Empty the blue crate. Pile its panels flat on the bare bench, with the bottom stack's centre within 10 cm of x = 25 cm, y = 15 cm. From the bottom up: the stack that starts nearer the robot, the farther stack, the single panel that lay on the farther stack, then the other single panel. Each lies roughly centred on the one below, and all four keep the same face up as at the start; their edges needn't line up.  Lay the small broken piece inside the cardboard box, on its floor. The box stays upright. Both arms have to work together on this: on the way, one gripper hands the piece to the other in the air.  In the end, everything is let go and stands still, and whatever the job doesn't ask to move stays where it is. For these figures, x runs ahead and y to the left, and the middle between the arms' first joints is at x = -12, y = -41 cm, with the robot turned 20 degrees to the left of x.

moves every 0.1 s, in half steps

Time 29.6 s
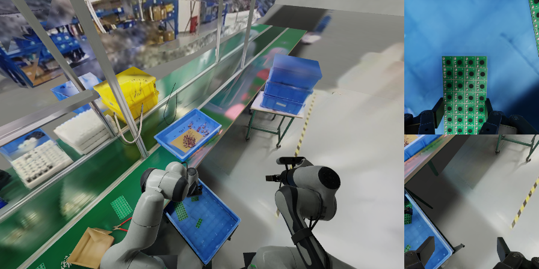C548 R599699349499589546600500502088e586651199 L486834386500600500402500481059e460672328

L498492490497500501488
L498490490499500502488
L498490490499500502488
L497490492
L495490491
L497490492
L497490492
L497490492
L495490491
L497490492
L495490491
L495490491
L495490491
L497490492
L497490492
L495490491
L495490491
L495490491
L495490491
L495490491
L490474482
L487458476
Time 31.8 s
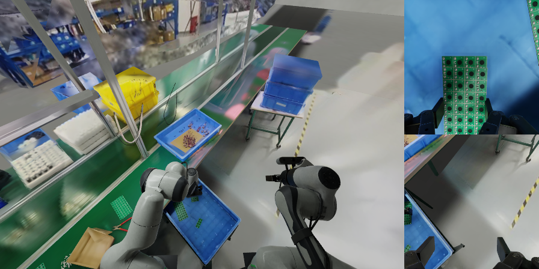C548 R599699349499589546600500502088e586651199 L485833385500600500402500481058e460671327

L494440464500498500490
L505428454500494500490
L530412434500486500490
L555398417500480500490
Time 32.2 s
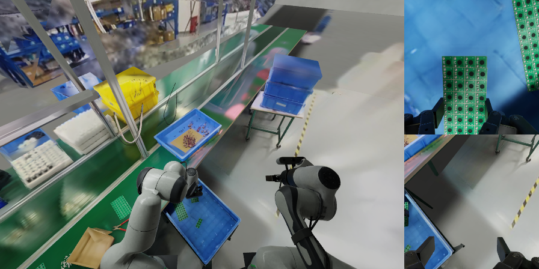C548 R599699349499589546600500502088e586651199 L487825379500600500403500477058e460663322

L558374421500476500490
L549352430500474500490
L525334454497472501490
L503324473498470499490
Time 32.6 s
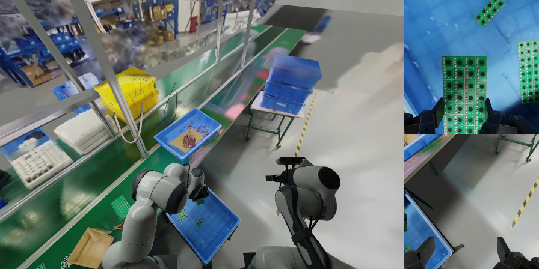C548 R599699349499589546600500502088e586651199 L495806370499600500406499466058e461648309

L481324489498468499490
L465328495499466497490
L428364504499464497490
L400396512497464497490
